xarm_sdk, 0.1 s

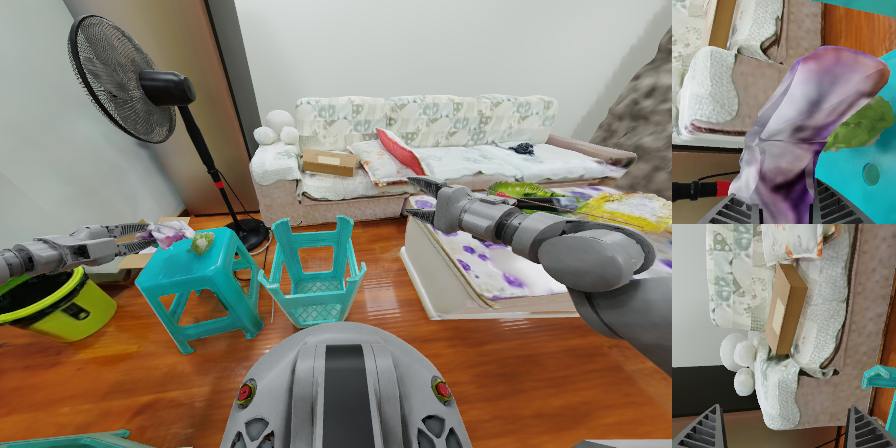R 503 -195 719, 91 33 -26, -24 -9 -97, 83. L 508 603 583, 87 -18 -45, -47 -9 -88, 32. Base. Camera 41 21 982, 79 -1 -62, -1 -100 0
right.set_servo_cartesian([503.2, -195.2, 718.9, -104.9, -0.2, -70.1])
right.set_gripper_position(587)
left.set_servo_cartesian([508.0, 603.1, 582.6, -117.4, -9.6, -96.7])
left.set_gripper_position(229)
base.move(0.0, 0.0, 0.0)

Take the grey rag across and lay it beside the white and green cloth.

right.set_servo_cartesian([503.1, -195.0, 718.7, -104.9, -0.2, -70.1])
right.set_gripper_position(597)
left.set_servo_cartesian([496.9, 613.9, 574.2, -116.8, -6.8, -97.3])
left.set_gripper_position(0)
